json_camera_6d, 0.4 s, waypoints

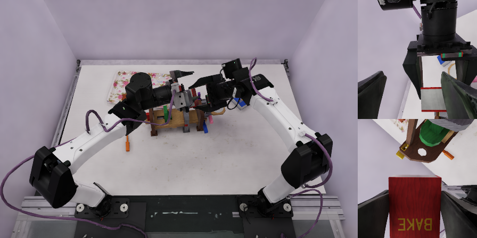R 60 -81 866, -58 5 81, 24 96 11, 62. L 49 -109 778, 94 -29 18, 25 94 22, 77. Camera 952, 0 -53 -85
{"right": {"position": [0.060, -0.081, 0.866], "rotation": [0.779, -0.259, 0.572, 0.239, 0.965, 0.112], "gripper": 0.062}, "left": {"position": [0.049, -0.109, 0.778], "rotation": [0.232, 0.162, -0.959, 0.246, 0.944, 0.219], "gripper": 0.077}}

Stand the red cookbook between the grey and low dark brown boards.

{"right": {"position": [0.059, -0.087, 0.865], "rotation": [0.784, -0.256, 0.566, 0.229, 0.966, 0.121], "gripper": 0.021}, "left": {"position": [0.046, -0.092, 0.801], "rotation": [0.269, 0.094, -0.959, 0.200, 0.968, 0.151], "gripper": 0.078}}
